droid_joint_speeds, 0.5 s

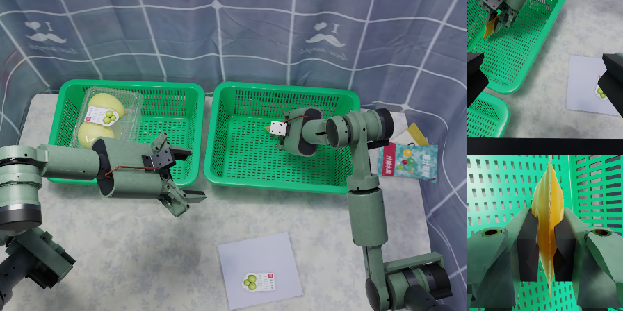R joints 137 -100 -80 -79 3 93 -70, 608 -133 59, 45 22 -87, 89 -15 43, 8. L joints 35 100 -68 -122 -43 114 -13, 395 42 284, 24 -67 -70, -94 -34 0, 74. Camera 17 -39 1180, 42 1 -91, 3 -100 0

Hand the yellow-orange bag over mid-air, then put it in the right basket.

[0.00, 0.00, 0.01, -0.01, 0.00, -0.01, 0.00, 0.71, 0.00, 0.00, 0.00, 0.00, 0.00, 0.00, 0.00, 0.01]
